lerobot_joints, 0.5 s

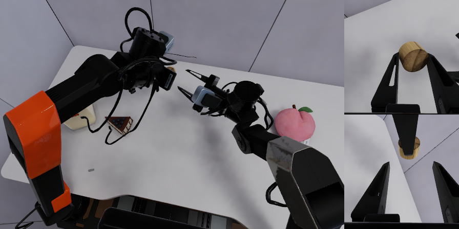R joints 31 120 -65 -52 32 -40, 408 33 196, 44 90 -6, 70 -30 65, 49. L joints -33 115 -110 37 7 -6, 427 85 199, 68 -30 -67, -40 -92 1, 34. Camera 60 -8 668, 44 10 -89, 22 -98 0
{"right_j1.pos": 31.4, "right_j2.pos": 120.1, "right_j3.pos": -65.5, "right_j4.pos": -52.4, "right_j5.pos": 32.2, "right_j6.pos": -40.4, "right_grip.pos": 52, "left_j1.pos": -32.6, "left_j2.pos": 115.4, "left_j3.pos": -109.8, "left_j4.pos": 36.5, "left_j5.pos": 6.7, "left_j6.pos": -6.5, "left_grip.pos": 36}

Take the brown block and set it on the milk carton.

{"right_j1.pos": 25.3, "right_j2.pos": 109.5, "right_j3.pos": -52.8, "right_j4.pos": -54.9, "right_j5.pos": 37.8, "right_j6.pos": -40.7, "right_grip.pos": 53, "left_j1.pos": -25.2, "left_j2.pos": 104.6, "left_j3.pos": -94.6, "left_j4.pos": 33.2, "left_j5.pos": 4.7, "left_j6.pos": -11.1, "left_grip.pos": 0}
